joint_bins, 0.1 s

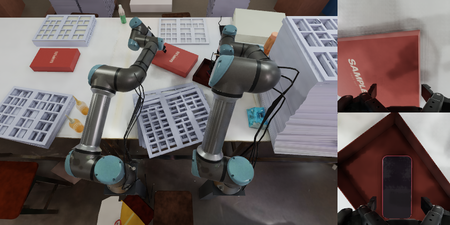R joints 77 -54 80 -116 -90 -37, 713 -309 65, 0 0 -100, -40 91 0, 87. L joints 78 -23 34 -118 -118 18, 922 90 54, 16 -51 -85, 60 73 -33, 87. Camera -171 19 984, 51 1 -86, 1 -100 -1

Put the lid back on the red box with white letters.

130 129 127 126 126 137 255 128 128 128 128 128 128 255
